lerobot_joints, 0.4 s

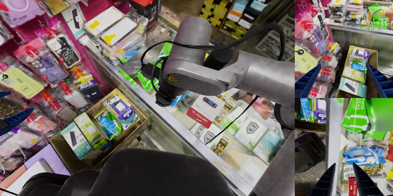R joints -116 -54 74 -102 70 -89 108, 349 -53 78, 12 5 -99, 85 -52 8, 39. L joints 47 57 92 -123 -56 -81 -65, 238 411 164, 74 -33 -59, -40 -92 1, 102. Camera 128 -6 587, 38 5 -92, 12 -99 0
{"right_j1.pos": -116.5, "right_j2.pos": -54.0, "right_j3.pos": 74.0, "right_j4.pos": -101.8, "right_j5.pos": 70.2, "right_j6.pos": -89.5, "right_j7.pos": 107.8, "right_grip.pos": 38, "left_j1.pos": 47.3, "left_j2.pos": 56.8, "left_j3.pos": 91.7, "left_j4.pos": -123.4, "left_j5.pos": -55.7, "left_j6.pos": -80.8, "left_j7.pos": -64.8, "left_grip.pos": 100}

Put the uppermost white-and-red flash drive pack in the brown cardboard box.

{"right_j1.pos": -118.8, "right_j2.pos": -71.9, "right_j3.pos": 85.4, "right_j4.pos": -104.7, "right_j5.pos": 67.9, "right_j6.pos": -89.5, "right_j7.pos": 92.0, "right_grip.pos": 37, "left_j1.pos": 47.3, "left_j2.pos": 56.8, "left_j3.pos": 91.7, "left_j4.pos": -123.4, "left_j5.pos": -55.7, "left_j6.pos": -80.8, "left_j7.pos": -64.8, "left_grip.pos": 100}
